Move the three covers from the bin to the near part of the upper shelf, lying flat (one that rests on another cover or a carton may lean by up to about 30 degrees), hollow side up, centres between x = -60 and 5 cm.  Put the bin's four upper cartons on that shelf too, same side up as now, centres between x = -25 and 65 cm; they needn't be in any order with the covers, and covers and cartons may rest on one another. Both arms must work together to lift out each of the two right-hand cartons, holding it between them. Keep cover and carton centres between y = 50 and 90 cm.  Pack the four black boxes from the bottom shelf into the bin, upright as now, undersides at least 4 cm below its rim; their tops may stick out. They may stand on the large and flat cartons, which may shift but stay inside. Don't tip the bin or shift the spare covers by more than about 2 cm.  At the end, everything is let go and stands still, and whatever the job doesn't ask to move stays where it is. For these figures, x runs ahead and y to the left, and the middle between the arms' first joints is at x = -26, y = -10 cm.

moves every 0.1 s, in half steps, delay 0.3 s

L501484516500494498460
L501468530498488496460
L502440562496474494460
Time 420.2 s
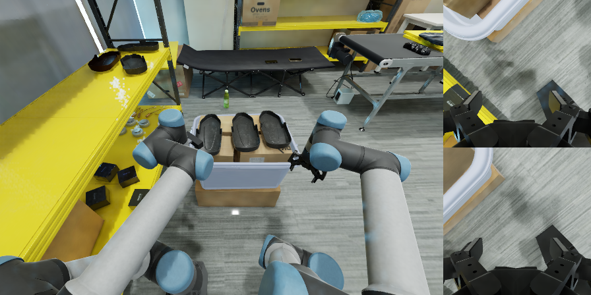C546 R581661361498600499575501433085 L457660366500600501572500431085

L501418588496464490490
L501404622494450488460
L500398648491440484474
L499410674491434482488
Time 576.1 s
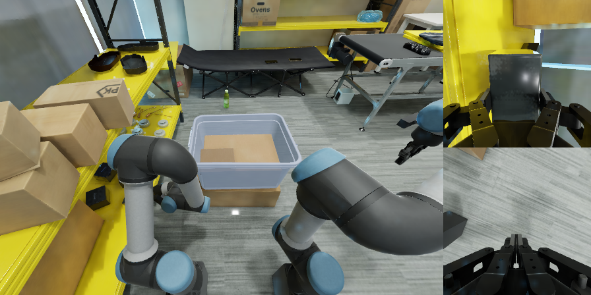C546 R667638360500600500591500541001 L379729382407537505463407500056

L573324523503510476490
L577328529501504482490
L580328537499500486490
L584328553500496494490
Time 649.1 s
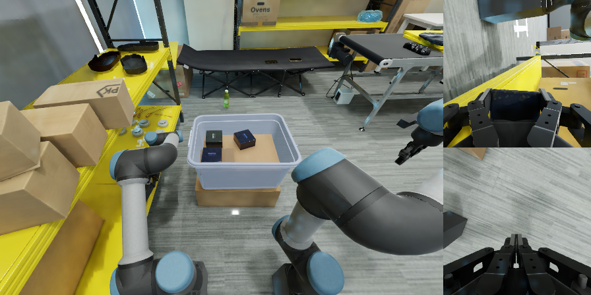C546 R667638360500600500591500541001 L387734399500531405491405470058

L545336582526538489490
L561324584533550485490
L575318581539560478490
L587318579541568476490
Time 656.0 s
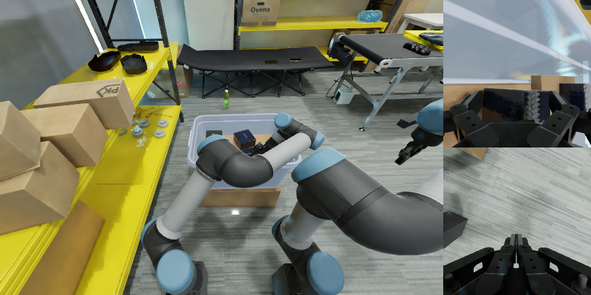C546 R667638360500600500591500541001 L541697409433567468430429500085

L523430517502502500500
L492406510
L472384505504502498500
L452354502504504496500
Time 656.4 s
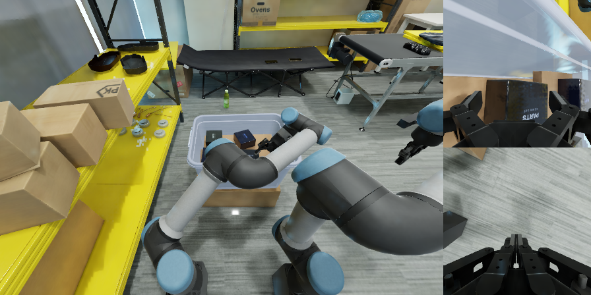C546 R667638360500600500591500541001 L548691413433567469430429500085

L438326500506504494500
L427320479506502496500
L418322457
L411344415502500498500
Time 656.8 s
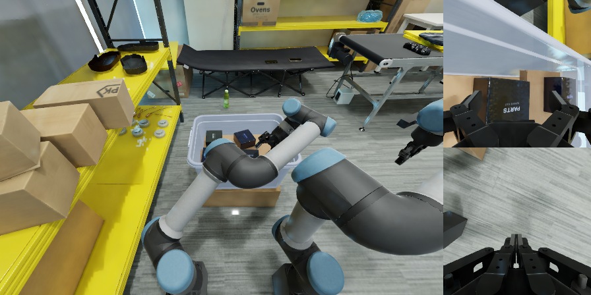C546 R667638360500600500591500541001 L547681413433567470429429500085

L405366382498498500500
L407392362
L410410353496498504500
L423432369496498504500
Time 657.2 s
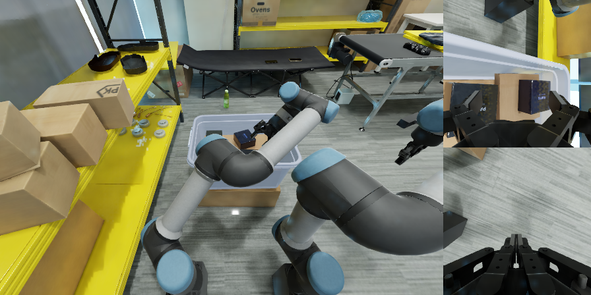C546 R667638360500600500591500541001 L537658409433569471428430499085

L436446386
L455464422
L472478449
L485486473
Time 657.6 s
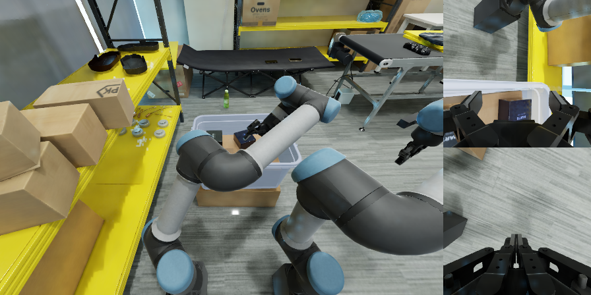C546 R667638360500600500591500541001 L527646392433567470429429500085

L491492486
L496496494
L498498496
hold
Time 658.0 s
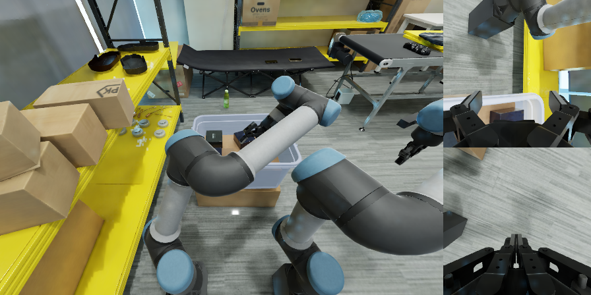C546 R667638360500600500591500541001 L523643385432567469430429500085

hold
hold
hold
hold
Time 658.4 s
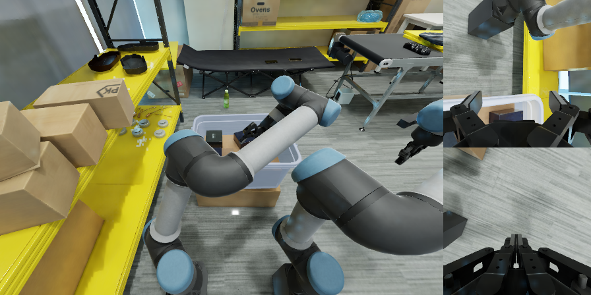C546 R667638360500600500591500541001 L522643384432567469430429500085

R500500500500500500540
R500500500500500500540
R500500500500500500540
R500500500500500500540
R500500500500500500540
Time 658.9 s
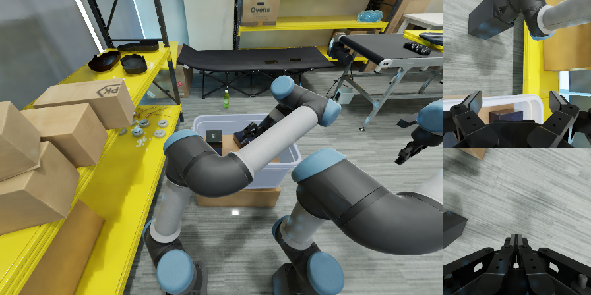C546 R667638360500600500591500541001 L522643384432567469430429500085

R500500500500500500540
R500500500500500500540
R500500500500500500540
R500500500500500500536
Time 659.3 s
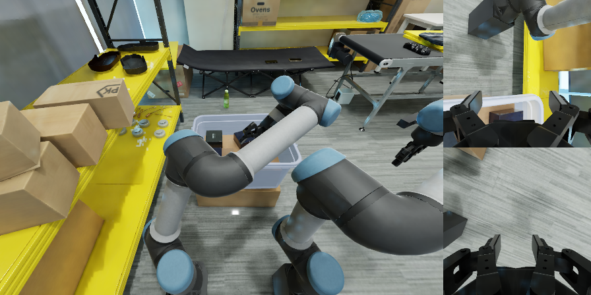C546 R667638360500600500591500541041 L522643384432567469430429500085

R500500500500500500522
R500500500500500500508
hold
hold
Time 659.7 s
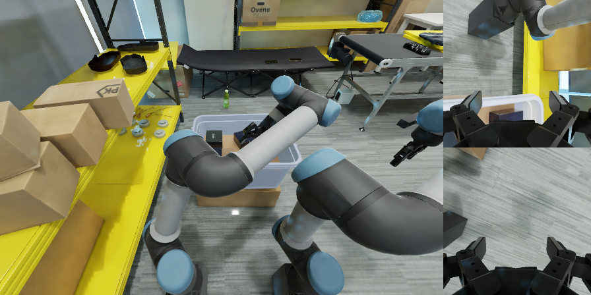C546 R667638360500600500591500541079 L522643384432567469430429500085

hold
hold
hold
hold
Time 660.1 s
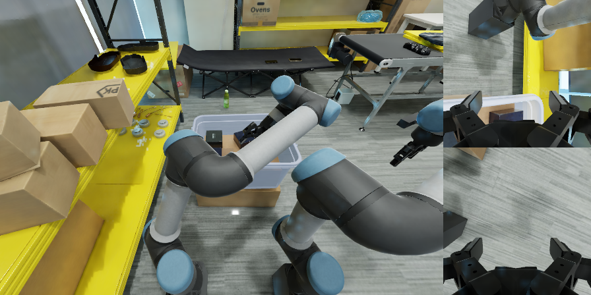C546 R667638360500600500591500541085 L522643384432567469430429500085

hold
hold
hold
hold
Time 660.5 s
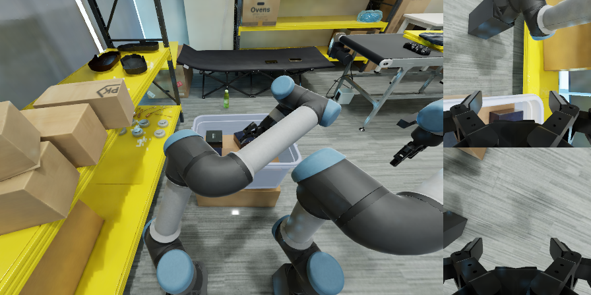C546 R667638360500600500591500541085 L522643384432567469430429500085

hold
hold
hold
hold
